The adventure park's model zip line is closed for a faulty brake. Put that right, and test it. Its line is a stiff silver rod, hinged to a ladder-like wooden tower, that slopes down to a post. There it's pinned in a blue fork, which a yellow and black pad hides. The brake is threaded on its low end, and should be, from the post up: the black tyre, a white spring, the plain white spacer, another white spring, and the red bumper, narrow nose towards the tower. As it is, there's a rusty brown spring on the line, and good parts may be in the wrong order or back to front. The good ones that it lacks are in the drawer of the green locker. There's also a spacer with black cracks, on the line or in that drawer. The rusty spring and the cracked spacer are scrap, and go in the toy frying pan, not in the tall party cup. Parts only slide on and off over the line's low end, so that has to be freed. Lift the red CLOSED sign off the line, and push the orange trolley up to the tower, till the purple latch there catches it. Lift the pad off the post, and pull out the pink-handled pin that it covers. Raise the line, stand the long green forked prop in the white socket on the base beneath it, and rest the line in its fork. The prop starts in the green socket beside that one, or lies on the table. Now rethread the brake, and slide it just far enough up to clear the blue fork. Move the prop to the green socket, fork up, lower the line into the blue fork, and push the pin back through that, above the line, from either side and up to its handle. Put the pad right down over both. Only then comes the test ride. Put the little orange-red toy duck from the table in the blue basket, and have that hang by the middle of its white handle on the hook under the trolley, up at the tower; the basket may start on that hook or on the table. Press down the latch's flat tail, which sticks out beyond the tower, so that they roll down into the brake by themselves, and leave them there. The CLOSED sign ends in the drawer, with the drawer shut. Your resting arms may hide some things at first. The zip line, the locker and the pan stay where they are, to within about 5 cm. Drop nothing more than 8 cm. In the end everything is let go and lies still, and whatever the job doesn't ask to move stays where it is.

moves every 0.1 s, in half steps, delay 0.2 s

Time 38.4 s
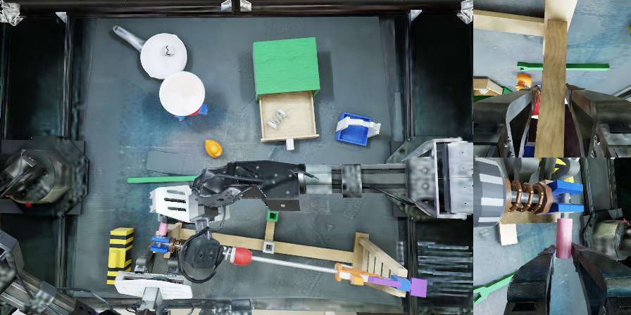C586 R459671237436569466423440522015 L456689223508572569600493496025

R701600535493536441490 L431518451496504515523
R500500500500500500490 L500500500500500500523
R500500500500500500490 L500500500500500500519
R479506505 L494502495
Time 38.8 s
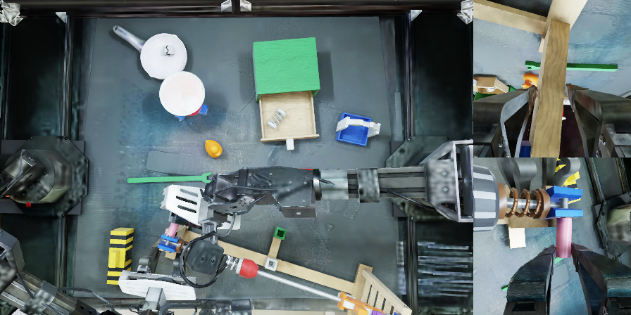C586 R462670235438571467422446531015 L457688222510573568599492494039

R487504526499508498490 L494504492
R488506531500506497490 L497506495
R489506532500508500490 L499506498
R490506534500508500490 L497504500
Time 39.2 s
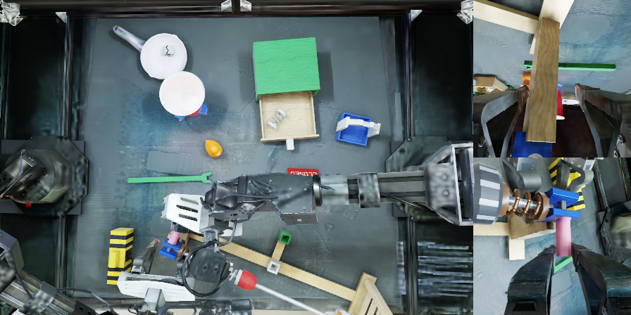C586 R462670231439571465420447529015 L456688221510572568599492494049

R491506536500508500490
R490504534500508500490
R491506533500508500490
R491504533500506500490
R493502532
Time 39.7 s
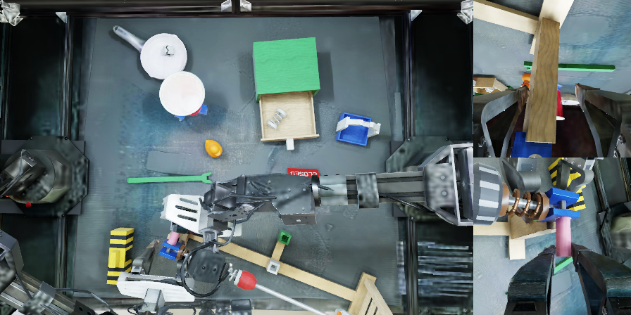C586 R462671231439571465420447529014 L456688221510573568600492494049

R494500526
R497498520
R496494512
R498496511
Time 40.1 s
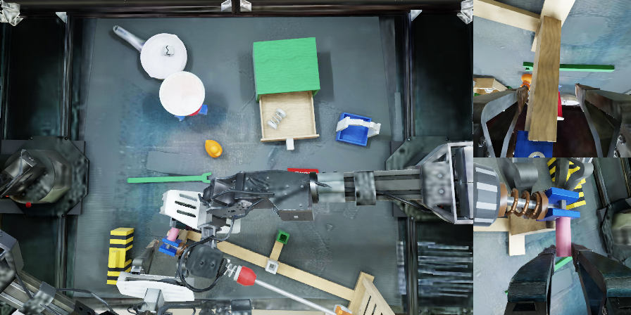C586 R461672233439572466421447530014 L456689221510573568600492494049

R499496506
R500494503
R497494500
R500496497
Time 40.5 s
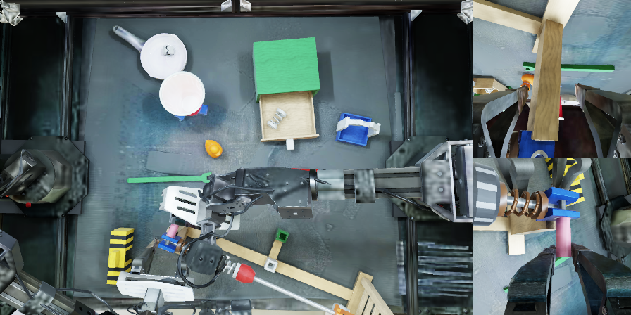C586 R461672234439572466421447531015 L456689221510573568600492494049

R499496498
R499496498 L505502507500512503460
R499496498 L509506513499526506460
R499496498 L512506521500538507464
R501498494 L513510525501544509474
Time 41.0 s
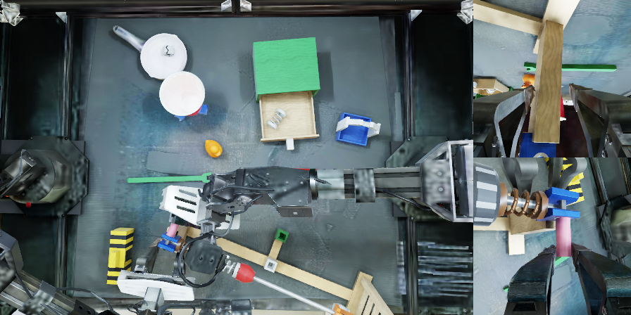C586 R461672235439572467421447531015 L457689222513573567599494487026

R501498492 L515510524503538508475
R500496490 L516510523503528505476
R502496489 L513510522505514504490
R500496490 L514508520504506502490
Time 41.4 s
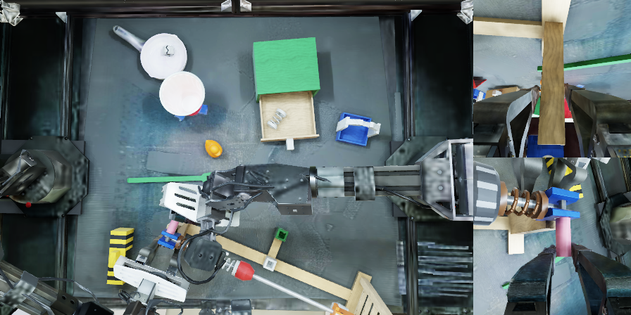C586 R461672236439572467421447531015 L457689223524574563594497466024

R499496488 L513508518
R499498488 L513508518
R499494491 L513508518
R499496491 L511510519
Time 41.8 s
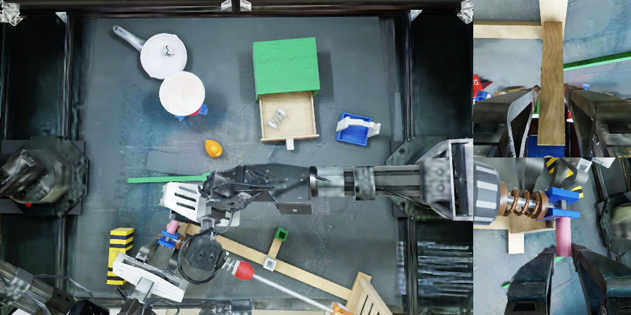C586 R461672236439572467421447531015 L457689224527574562592498462024

R499494491 L511510519
R499496488 L513508518
R499496491 L513510518
R499496488 L513510518
R500496490 L513510518
R499496488 L513508518
R500496490 L513508518
R499496491 L513508518
R499496491 L513508518
R499496488 L511510519
R499496488 L511510519
R500496490 L513508518
R500496490 L513508518
R500496490 L513508518
R500496490 L513510518
R500498490 L511510519
R500496490 L513508518
R500496490500500500519 L513508518
R499496491500500500519 L513510518
R501498492500500500515 L513508518
R507512500 L504506509
R507512507 L501506504
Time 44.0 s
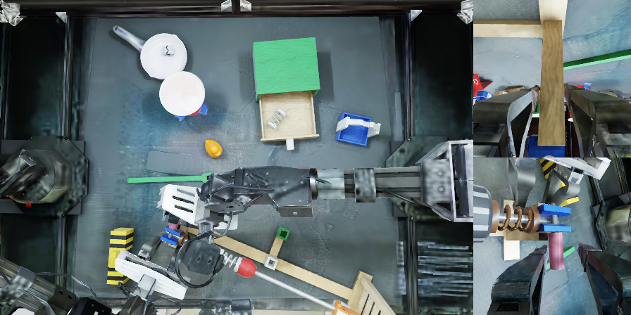C586 R460670234438570466422446531032 L459690225527573562592498461024

R506510508 L501506504
R506512508 L500506503
R515498511 L500506503
R525484514 L500506503
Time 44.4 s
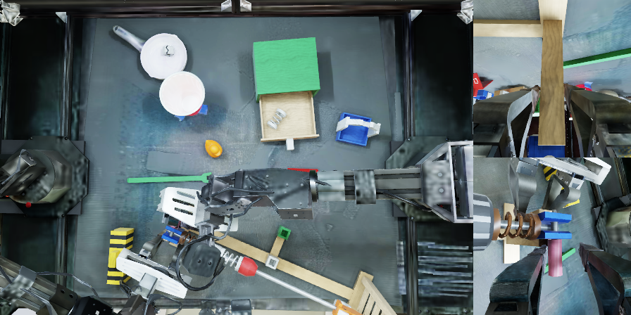C586 R460670234438571467422446531032 L459690226528573563592499461024

R524474517 L500506503
R521474519 L500506503
R512486516 L500506503
R505496511 L500506503
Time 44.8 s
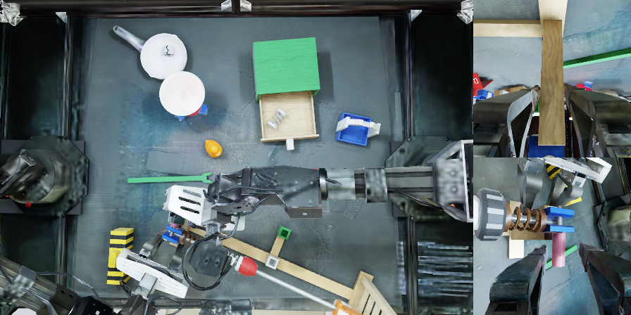C586 R464667235438571466421447531032 L459690226528573563592499461024

R502500506 L500506500
R502502506 L500506503
R500500507 L500506503
R499502506 L498506501
R499502506 L500506503
R501502504 L500506503
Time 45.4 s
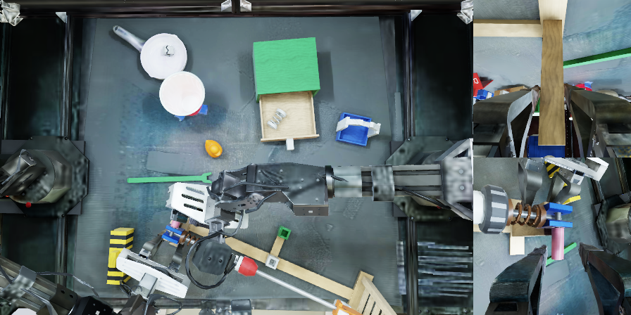C586 R465666236438571467421447531032 L459690226528573563592499461024

R500504503 L500506503
L500506503
L498506501
L498506501
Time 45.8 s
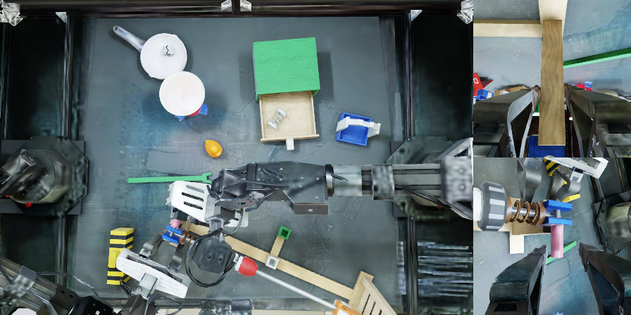C586 R465666236438572467421447531032 L459690226528573563592499461024

L500506500
L498506501
L494506495500494503490
L488506489498490501490
R494500495504496502500 L482506481498484501490
R488498489506494505500 L477506475496480501490
R482496485507492507500 L471506469494480502490
R477498482509490506500 L468504461494480502490
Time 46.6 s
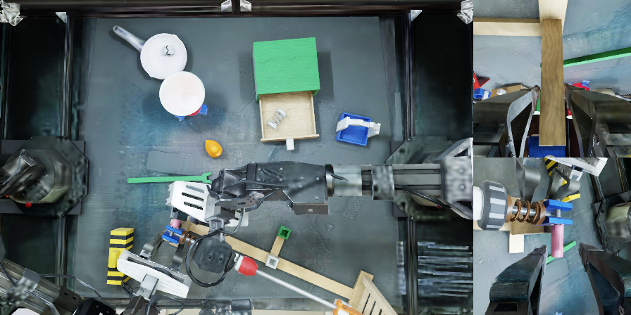C586 R465666237438572467421446529032 L459690226524572566594499466024

R474500474510488507500 L466504458494482502490
R475502471510488507500 L465504454494482502490
R476500473510490507500 L465504454496484501490
R476504473511490505500 L465504451496484501490
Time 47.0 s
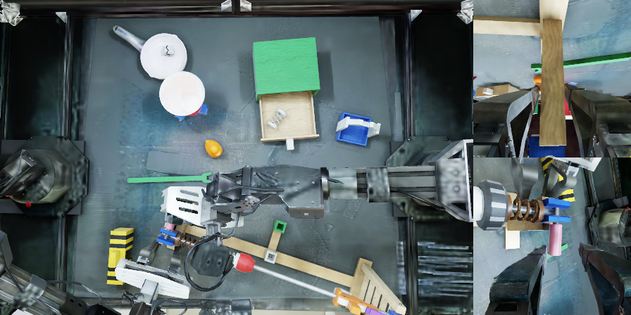C586 R461665235437571468422441522032 L456690223516572568597500477024

R476502473509490506500 L465504451496484501490
R476502473510488507500 L464502449493484500490
R477502475512488506500 L464502449493486500490
R475500471512488506500 L463504450496486501490
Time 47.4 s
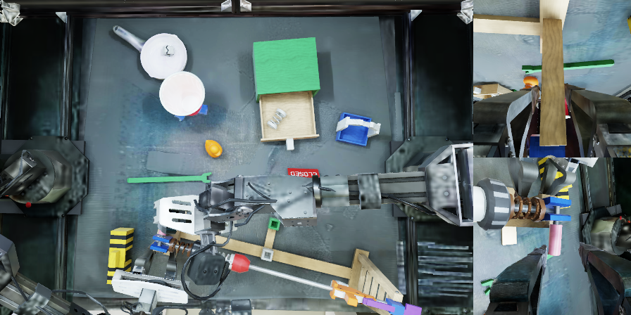C586 R458665232436570469424437514032 L452690220510571569599500487024

R478498472509490506500 L465502451496486501490
R480500475509490506500 L465502454496488501490
R486504480505494504500 L471502459494492499490
R491504484 L479504466493498500490
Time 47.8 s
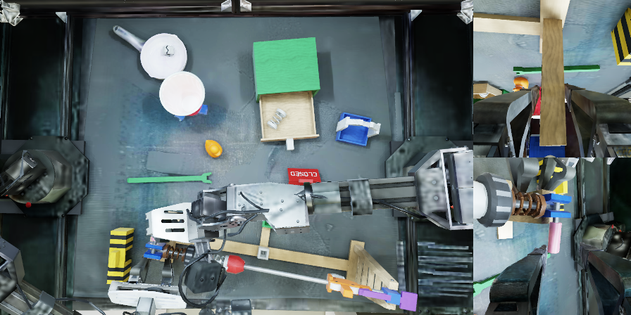C586 R455664229435570470425434506032 L449690216504571570600499495024

R494500487 L481502469493500500490
R495502486 L482502471
R495502489 L482502471
R495502489 L482502471
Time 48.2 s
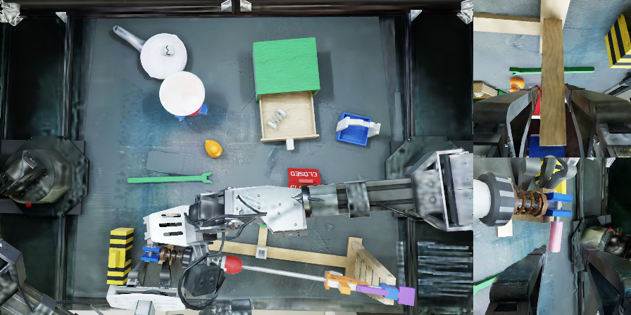C586 R454664229435570470426433505032 L449690216503571570600499497024

R496502491 L484502470494500499490
R498500494 L482502471
L482502471
L485502476
L487504478
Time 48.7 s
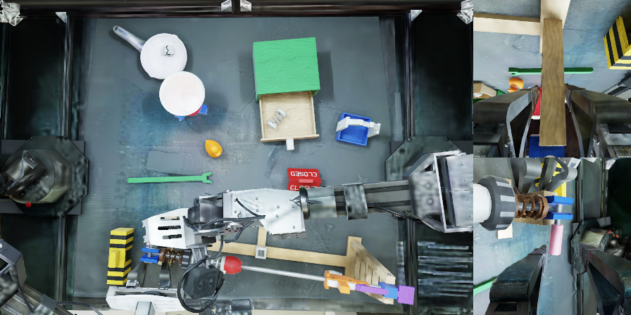C586 R454665228435570469426433504032 L448690215502572570600499498024

L487502478
L488502479
L487502478
L487502478
L488504479
L487502478
L487502478
L487502478
L488504479
L488502479
L488502479
L488502479
L490502483
L495502489
